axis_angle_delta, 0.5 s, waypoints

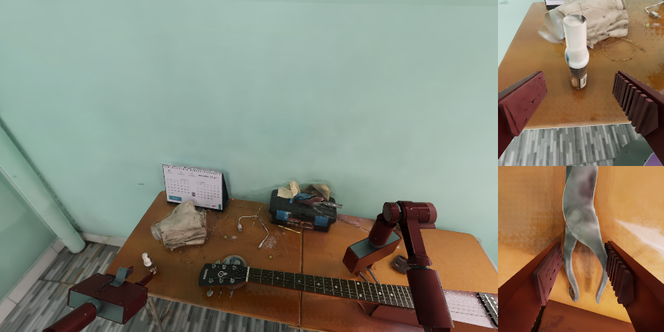R 478 -387 17, 1 -6 -100, 36 -93 6, 37. L 455 318 76, 77 -23 -60, -29 -96 0, 60. Base. Camera 102 1 781, 77 -3 -64, -3 -100 0

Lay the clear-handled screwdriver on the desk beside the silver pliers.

right position: 0.0 0.1 0.0; rotation: 0.22 0.98 -0.04 0.3; gripper: 5.0
left position: 0.1 0.0 0.1; rotation: 0.24 0.97 0.02 0.7; gripper: 6.0
base: 0.0 0.0 0.0
